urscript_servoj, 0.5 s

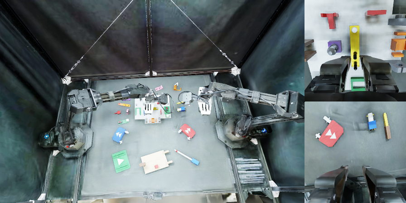R joints -27 -22 36 2 75 -19, 97 -264 152, -1 0 -100, 99 -13 -1, 26. L joints 22 31 -4 -1 60 24, 172 24 31, 0 -8 -100, -100 5 0, 15. Camera -269 8 1036, 44 -1 -90, -5 -100 -2
servoj([-0.4704, -0.3872, 0.6317, 0.0271, 1.3117, -0.3345]) # right
rq_move(155) # right
servoj([0.3870, 0.5347, -0.0759, -0.0246, 1.0534, 0.4138]) # left
rq_move(196) # left

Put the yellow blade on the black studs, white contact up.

rq_move(154) # right
servoj([0.3868, 0.5346, -0.0734, -0.0246, 1.0503, 0.4137]) # left
rq_move(153) # left
